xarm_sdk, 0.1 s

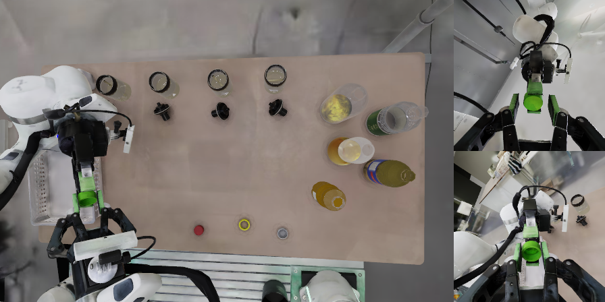R 366 117 372, 79 44 -42, 9 -76 -64, 31. L 376 124 362, -78 -44 43, 62 -46 64, 47. Camera 449 -206 852, 1 14 -99, 0 -99 -14
right.set_servo_cartesian([366.1, 117.2, 371.7, -123.5, -39.9, -37.7])
right.set_gripper_position(319)
left.set_servo_cartesian([375.7, 123.7, 362.3, 55.7, 39.6, -83.9])
left.set_gripper_position(492)

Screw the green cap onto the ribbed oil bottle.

right.set_servo_cartesian([366.1, 117.2, 371.8, -123.5, -39.9, -37.7])
right.set_gripper_position(0)
left.set_servo_cartesian([375.6, 123.7, 362.3, 55.7, 39.6, -83.9])
left.set_gripper_position(77)
